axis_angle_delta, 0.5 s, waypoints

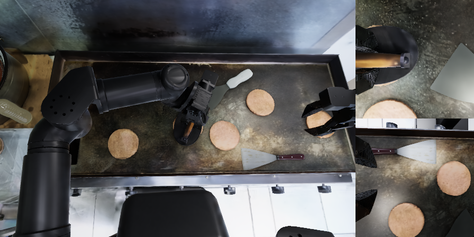R 337 -451 173, 0 17 -99, 100 1 1, 40. L 376 -93 28, 0 0 -100, -42 -91 1, 21. Camera 150 1 801, 31 -5 -95, -2 -100 5

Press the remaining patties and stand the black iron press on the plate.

right position: 0.0 0.0 0.0; gripper: 4.0
left position: -0.1 -0.1 0.0; rotation: -0.84 0.53 -0.12 0.2; gripper: 5.2
